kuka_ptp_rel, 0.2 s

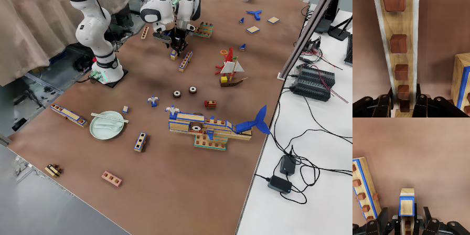R joints 18 -4 36 -158 25 163 120, 263 -187 99, 2 19 -98, -100 1 -2, 60. L joints -51 43 -18 -110 -8 173 -142, 266 -134 18, -1 -42 -91, 100 -3 0, 32. Camera 838 -1160 901, -28 50 -82, 88 48 -1

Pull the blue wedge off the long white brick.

R: PTP_REL {A1 0.01, A2 2.26, A3 -0.58, A4 0.29, A5 -4.33, A6 1.65, A7 3.48}
R: GRIP(60.0)
L: GRIP(0.3)
